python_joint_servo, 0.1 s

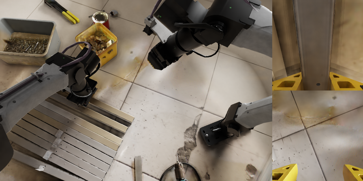R joints 39 82 82 -65 6 13, 266 -208 220, 39 18 -90, 42 -91 0, 50. L joints -49 133 108 -64 1 -93, 292 57 16, 0 -1 -100, 69 -72 1, 23. Camera 0 -12 683, 36 -17 -92, -36 -93 3
right.servo_j([0.680, 1.430, 1.426, -1.140, 0.113, 0.225])
right.gripper.move(0.050)
left.servo_j([-0.862, 2.329, 1.883, -1.120, 0.022, -1.621])
left.gripper.move(0.023)

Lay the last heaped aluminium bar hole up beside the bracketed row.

left.servo_j([-0.863, 2.316, 1.843, -1.108, 0.014, -1.606])
left.gripper.move(0.036)
